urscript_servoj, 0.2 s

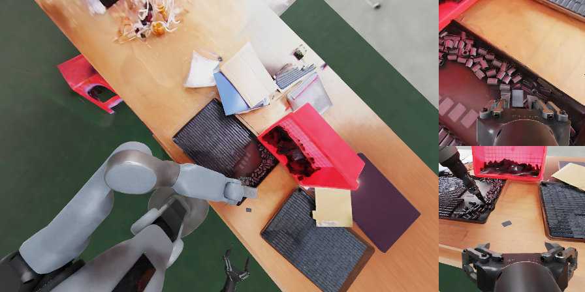R joints -117 70 69 135 26 -29 -29, 299 -329 105, 78 22 -59, 26 -96 -1, 103. L joints 142 85 -82 -77 -123 30 -14, 551 -121 29, 26 -31 -91, -77 -63 0, 35. Camera 516 109 829, 7 6 -100, 76 -65 1
servoj([-2.0496, 1.2271, 1.1985, 2.3570, 0.4516, -0.5144, -0.5136]) # right
rq_move(0) # right
servoj([2.4772, 1.4758, -1.4254, -1.3506, -2.1389, 0.5230, -0.2369]) # left
rq_move(170) # left

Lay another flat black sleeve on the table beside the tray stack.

servoj([2.4800, 1.4761, -1.4227, -1.3469, -2.1360, 0.5213, -0.2335]) # left
rq_move(185) # left
